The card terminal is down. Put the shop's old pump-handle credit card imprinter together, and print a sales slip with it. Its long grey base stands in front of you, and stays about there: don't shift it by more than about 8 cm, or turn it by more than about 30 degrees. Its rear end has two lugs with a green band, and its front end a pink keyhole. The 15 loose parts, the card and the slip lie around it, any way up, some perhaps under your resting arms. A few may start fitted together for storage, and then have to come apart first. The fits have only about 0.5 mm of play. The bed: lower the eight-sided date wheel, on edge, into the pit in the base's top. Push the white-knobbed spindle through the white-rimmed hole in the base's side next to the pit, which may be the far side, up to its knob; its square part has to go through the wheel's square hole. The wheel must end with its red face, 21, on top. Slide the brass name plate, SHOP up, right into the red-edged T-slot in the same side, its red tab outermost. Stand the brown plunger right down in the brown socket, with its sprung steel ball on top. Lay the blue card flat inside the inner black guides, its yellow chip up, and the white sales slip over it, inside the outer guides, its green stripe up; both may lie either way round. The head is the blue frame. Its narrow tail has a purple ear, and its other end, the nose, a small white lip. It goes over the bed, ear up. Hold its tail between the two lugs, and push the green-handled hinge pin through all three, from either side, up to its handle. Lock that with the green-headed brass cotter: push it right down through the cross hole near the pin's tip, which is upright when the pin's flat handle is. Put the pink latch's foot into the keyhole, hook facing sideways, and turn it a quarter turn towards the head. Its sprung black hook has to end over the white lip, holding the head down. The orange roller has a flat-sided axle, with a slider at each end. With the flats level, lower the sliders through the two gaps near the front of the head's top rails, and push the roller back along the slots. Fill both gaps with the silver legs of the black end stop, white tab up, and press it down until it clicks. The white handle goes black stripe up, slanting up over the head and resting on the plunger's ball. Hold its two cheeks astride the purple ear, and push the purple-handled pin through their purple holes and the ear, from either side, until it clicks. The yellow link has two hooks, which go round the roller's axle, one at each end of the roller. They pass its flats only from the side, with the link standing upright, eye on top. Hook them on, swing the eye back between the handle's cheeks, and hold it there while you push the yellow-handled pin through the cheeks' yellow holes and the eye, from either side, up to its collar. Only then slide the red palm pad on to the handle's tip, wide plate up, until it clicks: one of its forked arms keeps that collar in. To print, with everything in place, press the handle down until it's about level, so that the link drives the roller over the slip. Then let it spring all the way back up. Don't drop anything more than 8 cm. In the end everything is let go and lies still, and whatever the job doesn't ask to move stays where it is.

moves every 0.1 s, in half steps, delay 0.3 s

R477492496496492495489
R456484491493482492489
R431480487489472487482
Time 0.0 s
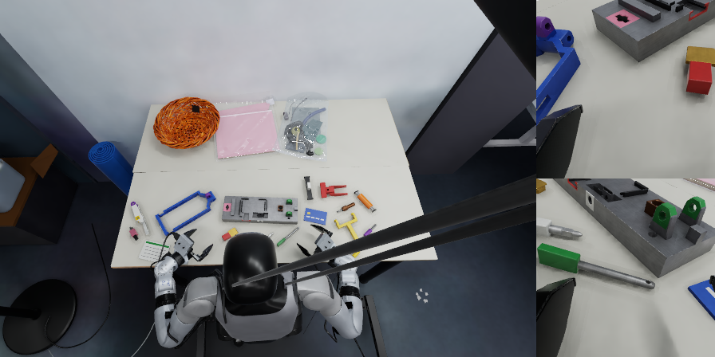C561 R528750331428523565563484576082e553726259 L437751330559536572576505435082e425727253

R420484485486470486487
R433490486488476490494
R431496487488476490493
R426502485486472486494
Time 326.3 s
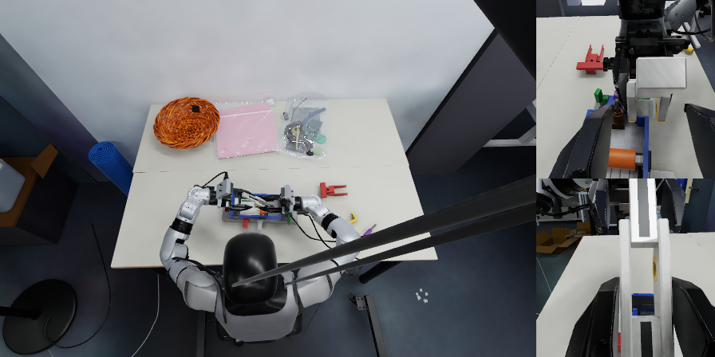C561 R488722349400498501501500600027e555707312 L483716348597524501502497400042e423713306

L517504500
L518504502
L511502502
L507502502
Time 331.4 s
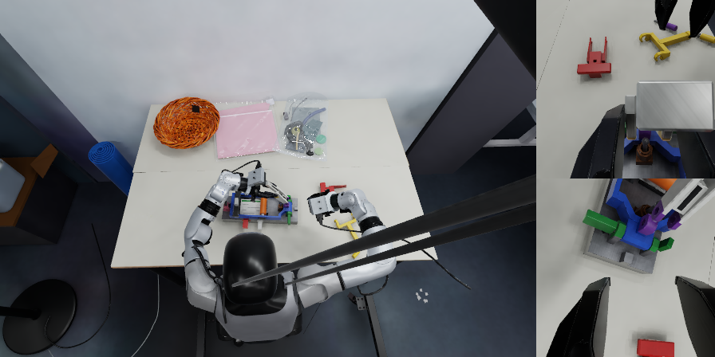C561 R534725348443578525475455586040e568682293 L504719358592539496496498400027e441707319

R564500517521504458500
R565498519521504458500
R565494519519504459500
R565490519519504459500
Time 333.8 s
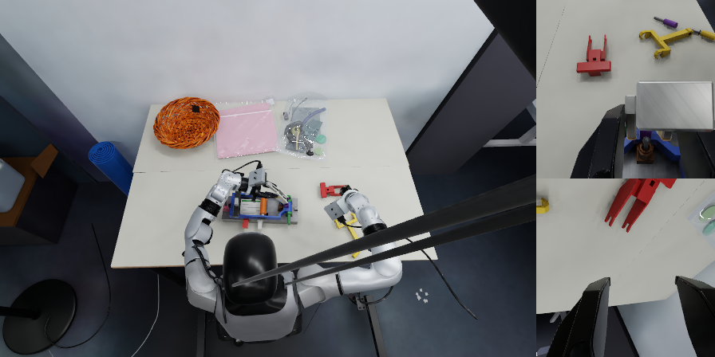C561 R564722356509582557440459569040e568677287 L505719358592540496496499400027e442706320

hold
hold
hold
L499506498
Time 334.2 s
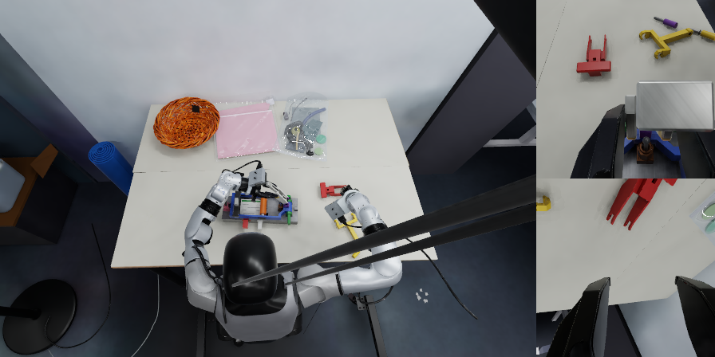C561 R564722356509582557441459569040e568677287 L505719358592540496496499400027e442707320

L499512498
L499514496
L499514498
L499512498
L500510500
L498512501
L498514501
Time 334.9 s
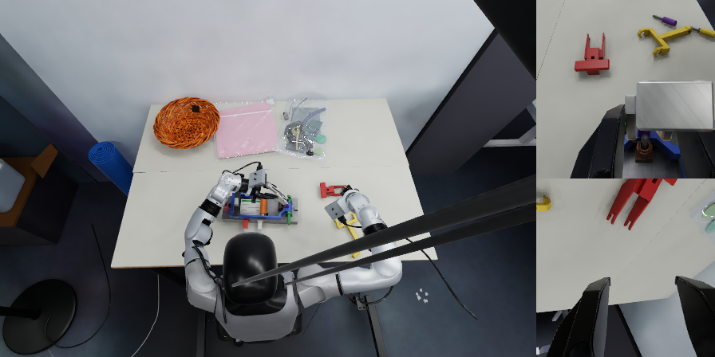C561 R564722356509582557441459569040e568677287 L505721358592540495495499400027e442707319

L498518501
L497518499
L498520501
L498518501
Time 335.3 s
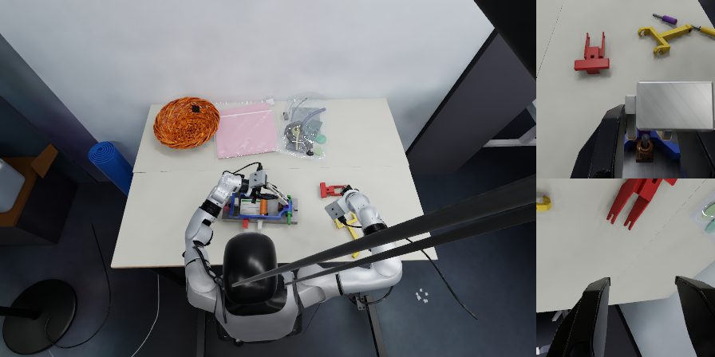C561 R564722356509582557441459569040e568677287 L505722358592540495495499400027e442708319

L498518501
L498518501
L498514501
L498510501
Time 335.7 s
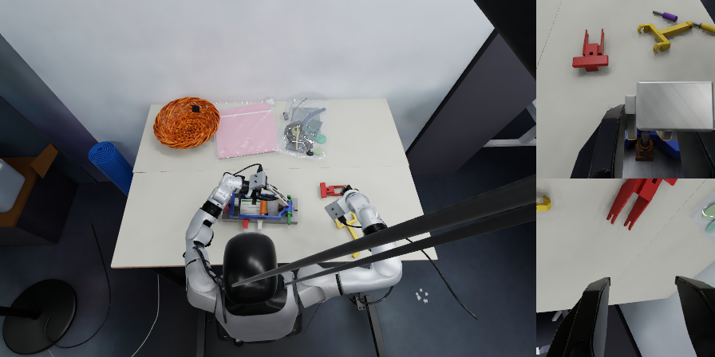C561 R564722356509582557441459569040e568677287 L505725358592540495495499400027e442709319

L497508499
L497506499
L497506499
L498504501
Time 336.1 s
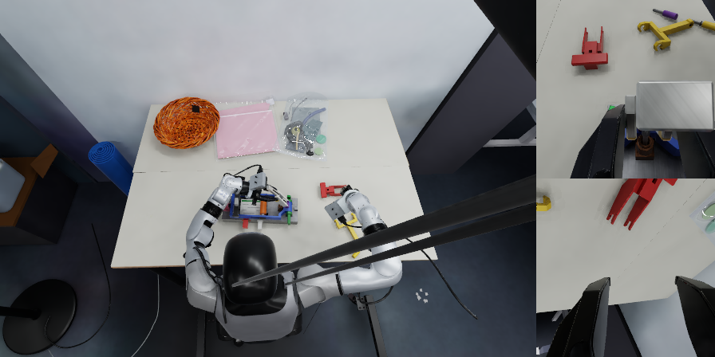C561 R564722356509582557441459569040e568677287 L505726358592540495495499400027e442710319

L498504501
L498504501
hold
hold
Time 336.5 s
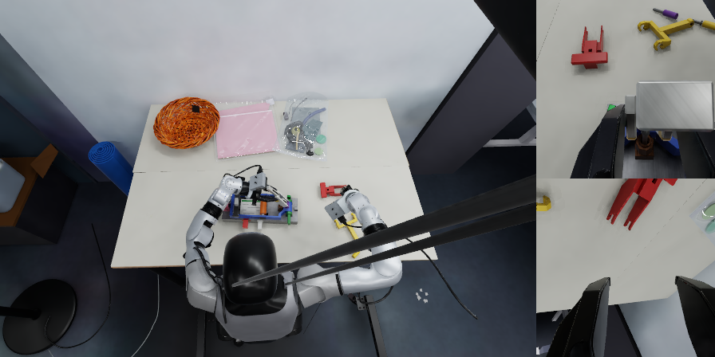C561 R564722356509582557441459569040e568677286 L505726358592540495495499400027e442710319

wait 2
R513518484496500495500
R529536470491500488500
R539550456486500484500
R542554452485500482500
R542552452485498482500
R544552452485498482500
R546554451485498482500
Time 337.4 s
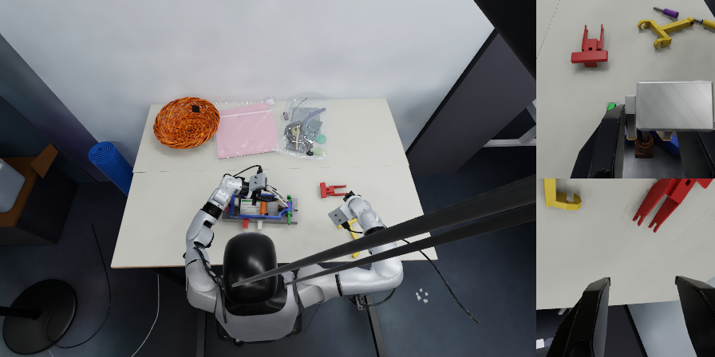C561 R570729350516584551438468572040e568676285 L505726358592540495495499400027e442710318

R546554451484500480500
R531536467489500487500
R527530469491500488500
R525532469490500491500
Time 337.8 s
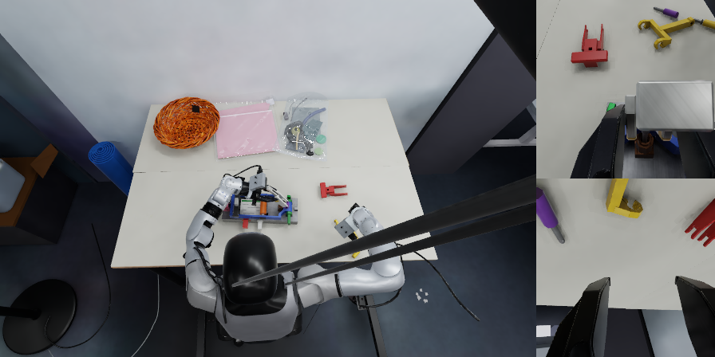C561 R578739342525586544435482574040e568676284 L505726358592540495495499400027e442710318

R528536466490500489500
R526530471490500491500
R521522475493500492500
R518518479493502494500
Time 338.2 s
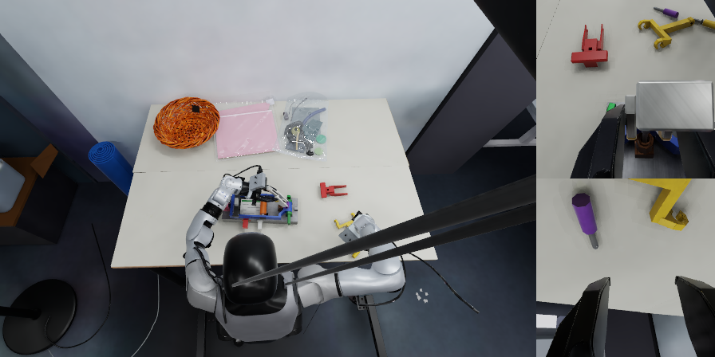C561 R582744338531587539433490574040e568677284 L505726358592540495495499400027e442710318

R516518481493502494500
R513518483494500496500
R515516482494500496500
R515514482493502494500
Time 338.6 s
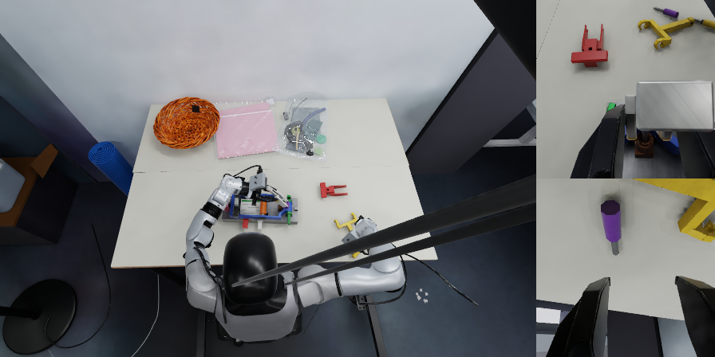C561 R585747335534587537433494574040e568677284 L505726358592540495495499400027e442710318

R515514482493502494500
R511512483494502496500
R510508486
R507506489
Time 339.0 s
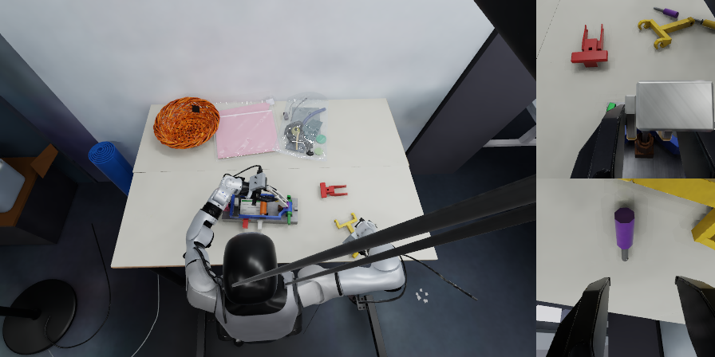C561 R586749334535586536433497574040e568678285 L505726358592540495495499400027e442710318

R507506489
R505506490
R505506490
R504504492
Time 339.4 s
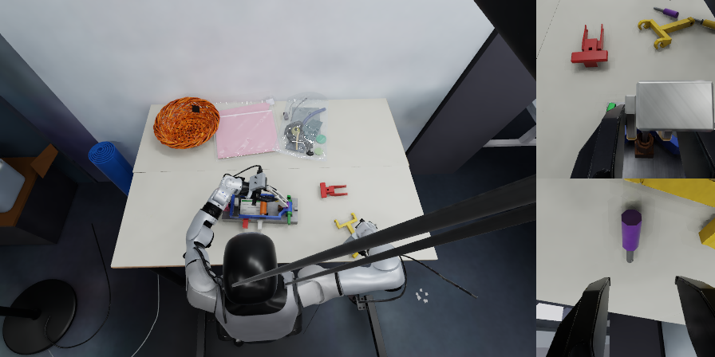C561 R586749334536587535433498574040e568678285 L505726358592540495495499400027e442710318

R502502495
hold
hold
hold
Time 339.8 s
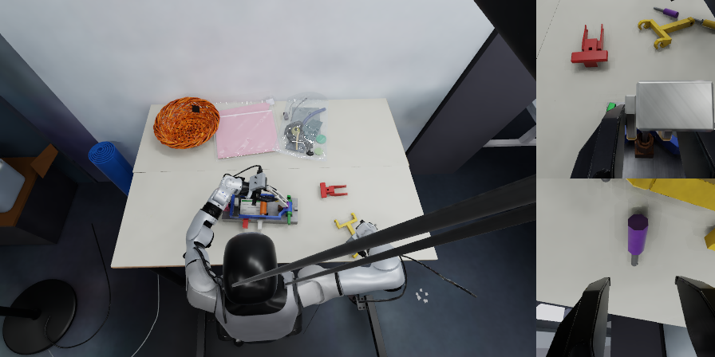C561 R587750333536587534433499575040e568679285 L505726358592540495495499400027e442710318

R506516504496500506500
R512530508492500512500
R511530507492500512500
R510524505495502508500
R508522505
R507522506
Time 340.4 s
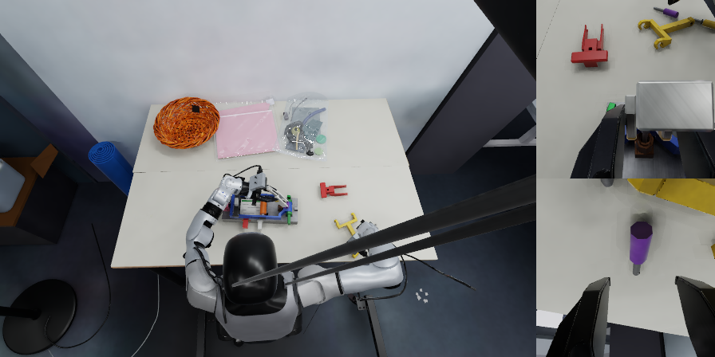C561 R589753334533589531433500574040e569681287 L505726358592540495495499400027e442710318

R505514502
R503512503
R503512503
R504516505
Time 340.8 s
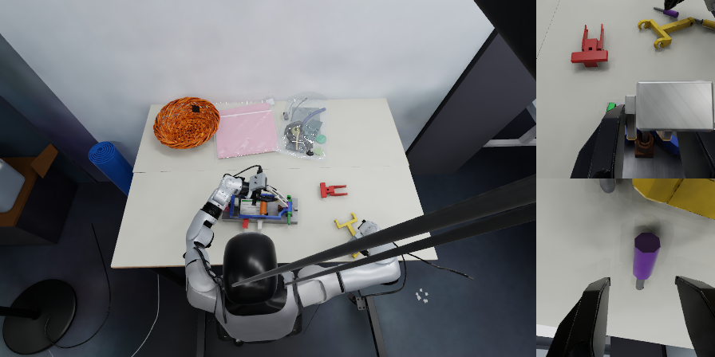C561 R590757335532590529433499574040e569684290 L505726358592540495495499400027e442710318

R507514506
R504512505
R503506503
hold
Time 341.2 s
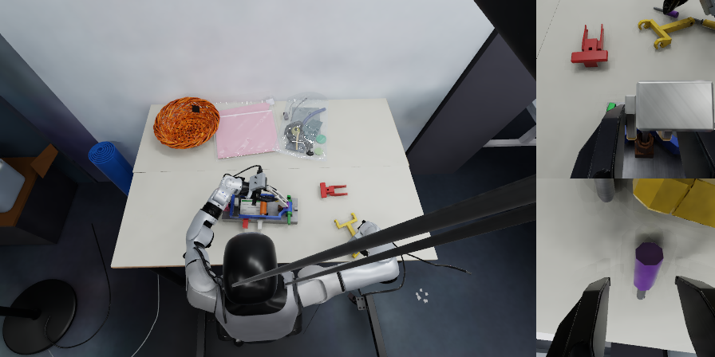C561 R590760335531590529433499575040e569686291 L505726358592540495495499400027e442710318

R500500500499500503461
R498500501499500503461
R498500501499500503476
R497500503500500500487
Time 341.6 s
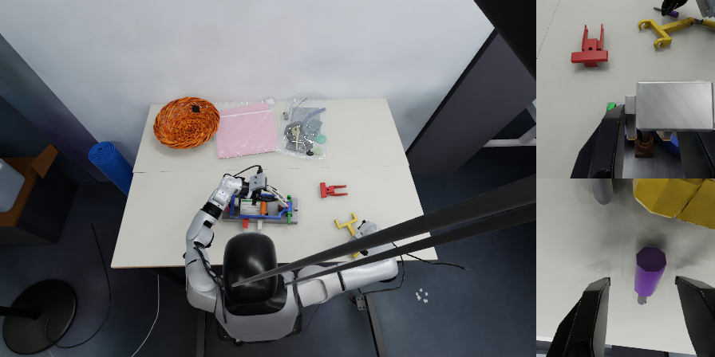C561 R591760335531590529434499575025e569687291 L505726358592540495495499400027e442710318

R498500501500500500488
R498500501500500500488
hold
hold
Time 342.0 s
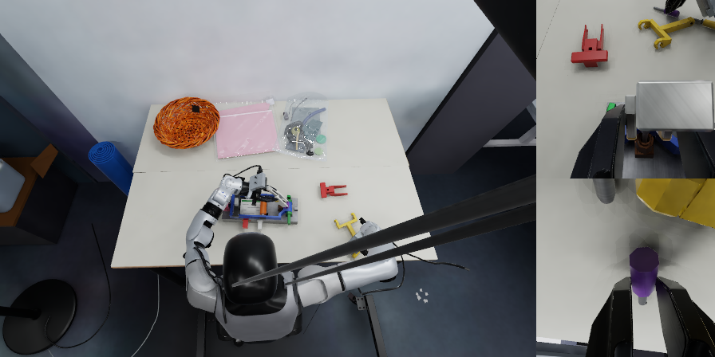C561 R591760335531591529434499575014e569687291 L505726358592540495495499400027e442710318

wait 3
R496476500501498502490
R492452501
R463450503505490507490
R436460505508484510490
R425472504507480512490
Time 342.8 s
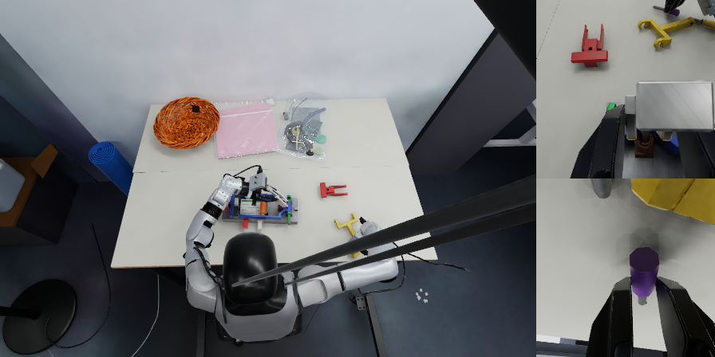C561 R590757335531591529433499574014e569685290 L505726358592540495495499400027e442710318

R422474509509480514490
R420476508509478514490
R415474508511478513490
R439482508508484510490
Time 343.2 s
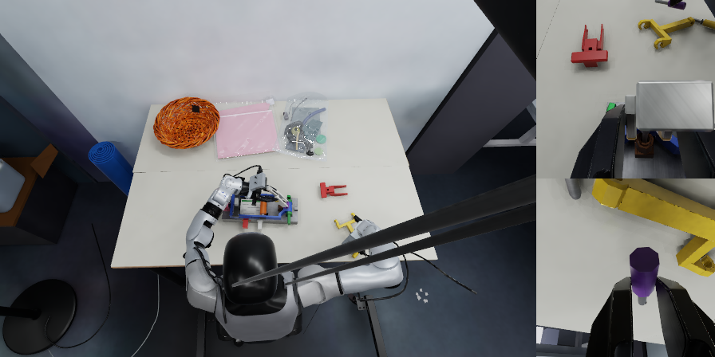C561 R580751336522591535426492567014e568679286 L505726358592540495495499400027e442710318

R439484508508484510490
R433482508509482512490
R416478510511478513490
R441484507508484510490
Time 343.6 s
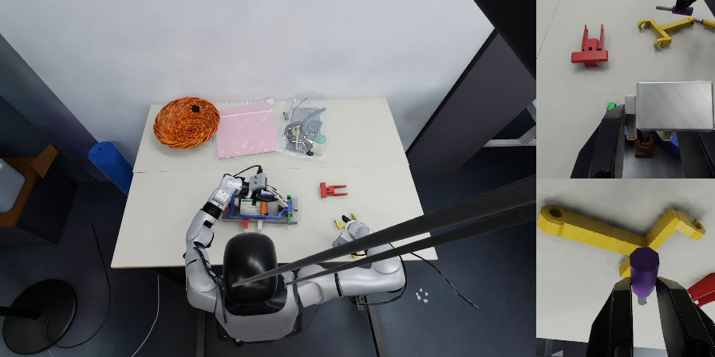C561 R568747336512590541420484558014e568677283 L505726358592540495495499400027e442710318

R441486507508484510490
R433484508510482509490
R415482508511476513490
R438486506508484510490
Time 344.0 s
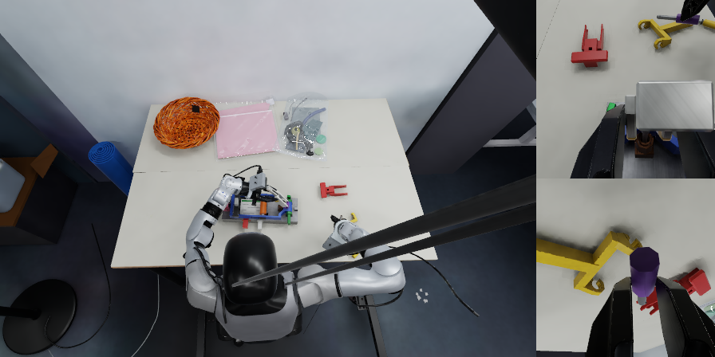C561 R557745337501589546416476549014e568676283 L505726358592540495495499400027e442710318

R438490506508482510490
R427490506510480511490
R413488507511476513490
R438490506510484509490
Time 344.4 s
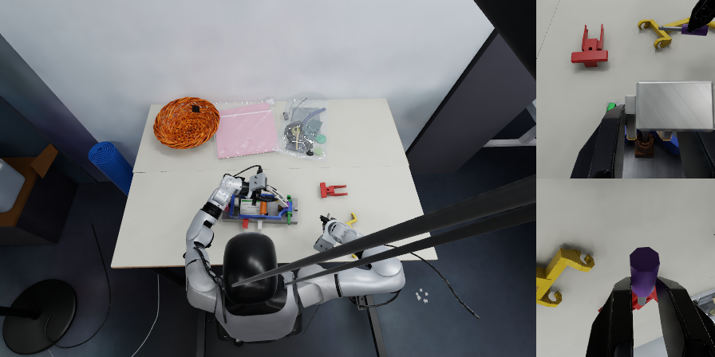C561 R546743338491587549413468539014e568676284 L505726358592540495495499400027e442710318

R438492506510482509490
R429492505510480509490
R417492505509476512490
R440492505508484510490
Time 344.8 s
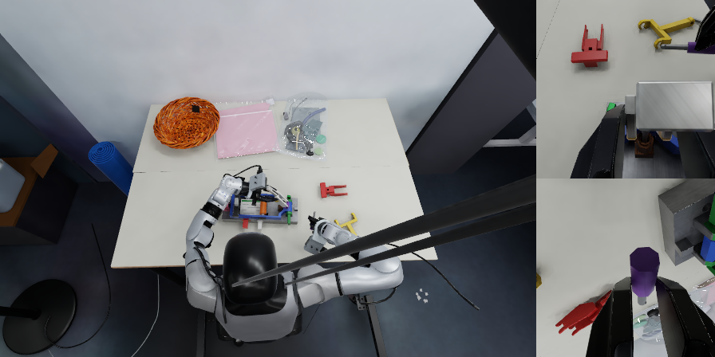C561 R534742339480583552412461528014e568679287 L505726358592540495495499400027e442710318

R450494504509486507490
R452494503509486507490
R449496502507486508490
R460498502507490506490
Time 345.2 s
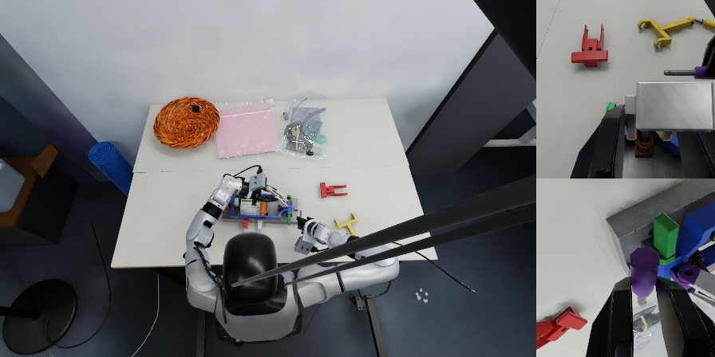C561 R522741339468579553412454515014e568683292 L505726358592540495495499400027e442710318

R467496502506490504490
R475496503505492502490
R481500501503494503490e502522506
R482504502503496503490e501524504
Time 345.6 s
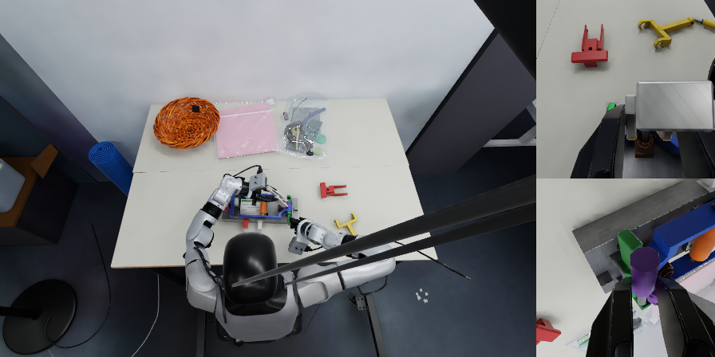C561 R516742340463577552413451509014e568687295 L505726358592540495495499400027e442710318

R482502509506494504490
R481496513508494504490
R486504507505494502490
R486502503503496503490
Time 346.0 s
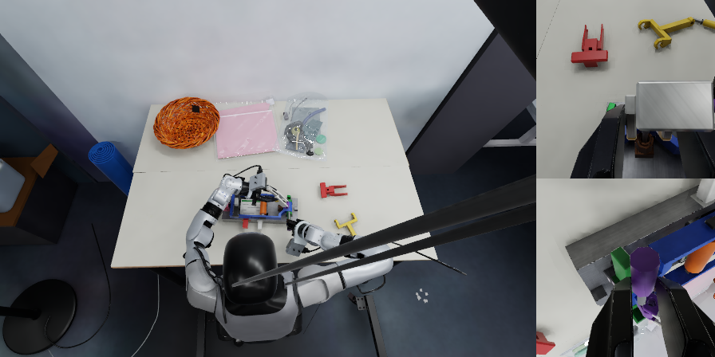C561 R514743339461576552413450508014e568690296 L505726358592540495495499400027e442710318

R492500501
R494498500
R495498498
R495498498
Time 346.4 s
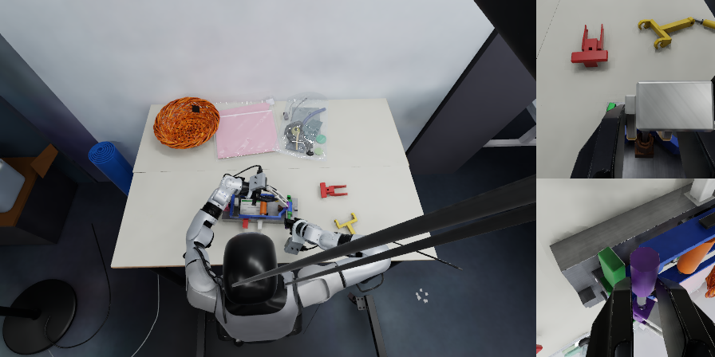C561 R512744340460575552414450506014e568691297 L505726358592540495495499400027e442710318

R493496498
R493496498
R496498500
hold
hold
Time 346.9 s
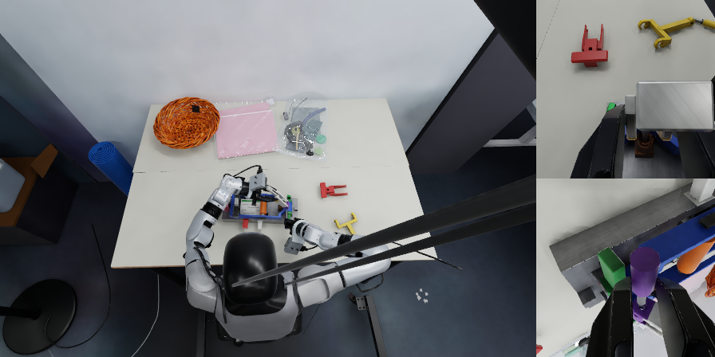C561 R512744340459575552414449505014e568691297 L505726358592540495495499400027e442710318

hold
hold
hold
L498502501
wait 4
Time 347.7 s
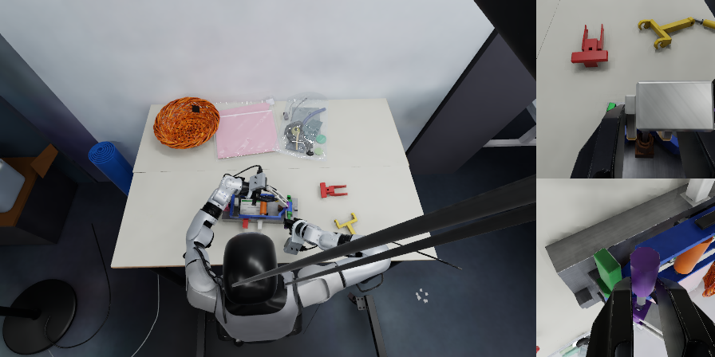C561 R512744340459574552414449505014e568692297 L505726358592540495495499400027e442710318

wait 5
R500498504499502498490
R498498507499504498490
R500498511499506498490
R502500512500508500490
R502498512500506500490
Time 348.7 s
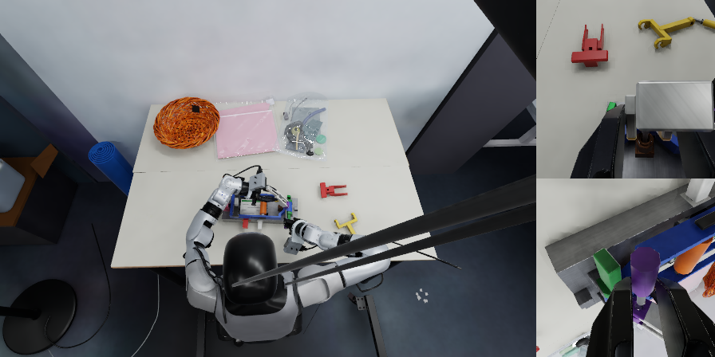C561 R511744341459575553414450505014e567692297 L504726358592540495495499400027e442710318

R502498512
R503498509
R501498508
R502498510
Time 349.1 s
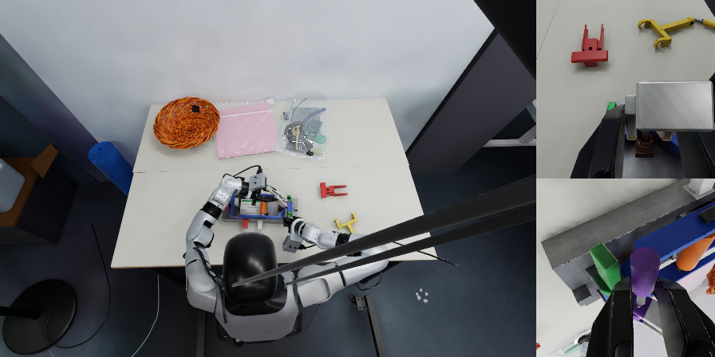C561 R512744343461575554414450507013e567693298 L504726358592540495495499400027e442710318

R500496513
R501496515
R502494516503504501490
R502494518
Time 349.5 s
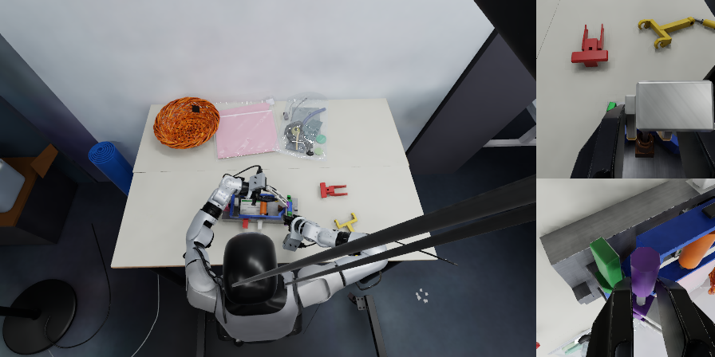C561 R512744344461575553414450507013e567693299 L504726358592540495495499400027e442710318

R503492520
R503492520
R505492524
R504492522
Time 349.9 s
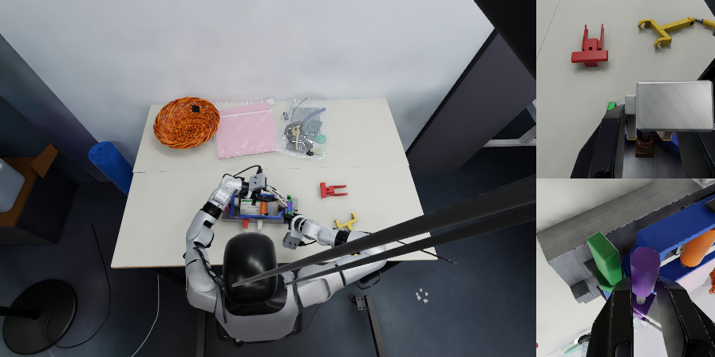C561 R512744345461575553413450507013e566693300 L504727358592540495495499400027e442710318

R504492522
R504492522
R504492522
R505492524
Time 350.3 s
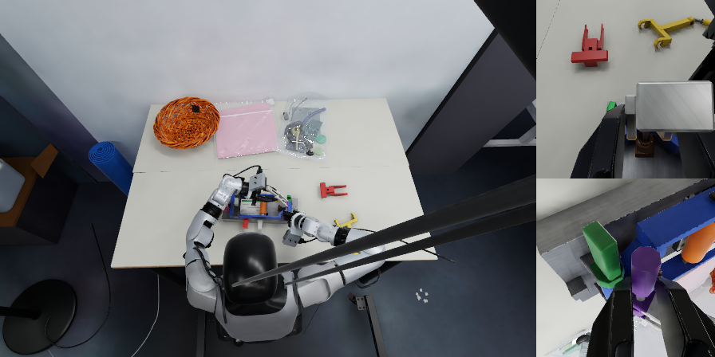C561 R512744348461575553414450507013e566694301 L504727358592540495495499400027e442710318

R505492524
R505490524504504500490
R506490523506506500490
R506488523506506500490
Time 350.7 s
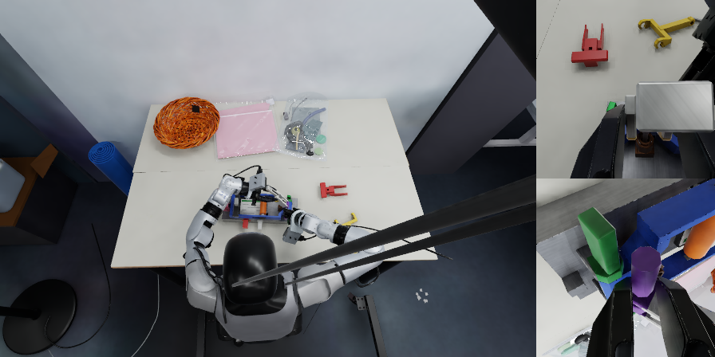C561 R512744350461575553414450507013e565694302 L504727358592540495495499400027e442710318

R507486525507506502490
R508486521506506500490
R507486519507506502490
R507486519507506502490
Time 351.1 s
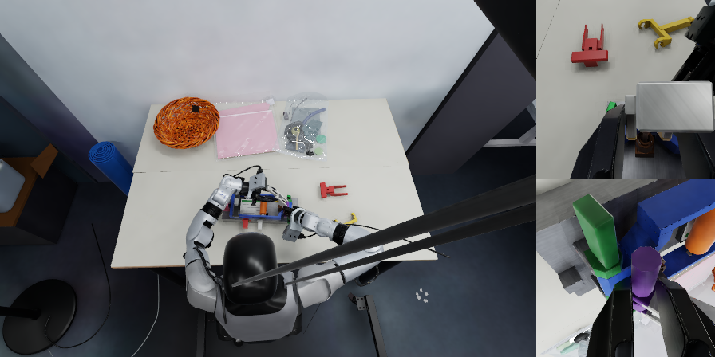C561 R512744352461575554414450507013e565694303 L504727358592540495495499400027e442710318

R507486519507506502490
R507486519507506502490
R507486519507506502490
R507486519507508502490
R507486519507506502490
R507486519506506500490
R507486519506506500490
R505490513504506500490 L498500501499500498490
R503492509503504501490 L496502500500500494490
R501496504503502501490 L494502500500500489490
R501496502502500499490 L494502500498500490490
R501496504502500499514 L496500501498500494514
